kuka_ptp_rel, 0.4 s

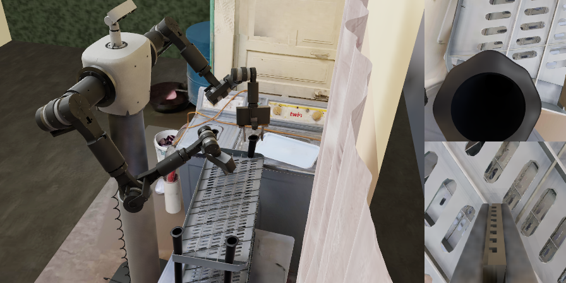R joints -62 92 65 -97 26 100 -29, 501 -41 533, 20 38 -90, 90 -43 1, 0. L joints -134 -93 139 -93 -37 103 4, 575 103 632, 14 -30 -94, -91 -42 0, 71. Camera 963 -1469 1715, -29 77 -56, 94 35 0

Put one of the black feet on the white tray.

L: PTP_REL {A1 0.93, A2 0.12, A3 0.58, A4 0.30, A5 0.92, A6 -0.92, A7 0.37}
L: GRIP(29.3)
